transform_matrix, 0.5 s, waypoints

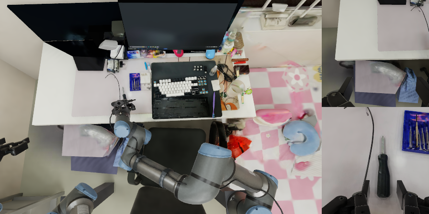R 611 191 57, 63 12 -76, 20 -98 0, 41. L 375 538 429, 48 1 -88, -1 -100 -2, 87. Camera 310 -30 1156, 24 -1 -97, -3 -100 0
right matrix: 0.747 0.196 0.635 0.611 0.152 -0.981 0.124 0.191 0.647 0.004 -0.763 0.057; gripper: 0.041
left matrix: 0.878 -0.011 0.478 0.375 -0.019 -1.000 0.012 0.538 0.478 -0.020 -0.878 0.429; gripper: 0.087

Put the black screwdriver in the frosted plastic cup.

right matrix: 0.748 0.194 0.634 0.628 0.151 -0.981 0.122 0.192 0.646 0.005 -0.763 0.016
